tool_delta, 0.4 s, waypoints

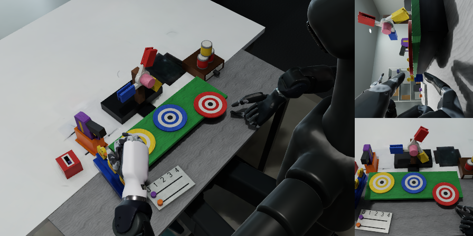R 186 982 825, -99 1 -12, 1 100 -2, 28, tips 12 97 168, 13 143 186, -2 93 119, -22 96 123, -41 100 123. L -151 813 557, -57 48 67, 52 -41 75, 53, tips 31 96 166, 32 170 174, 30 105 106, 50 108 102, 68 113 99. Camera 1036, 0 78 62, 100 0 0

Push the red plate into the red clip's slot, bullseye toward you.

R504495501501499498507t500501500i500500500 L500500500500500500503i500500500
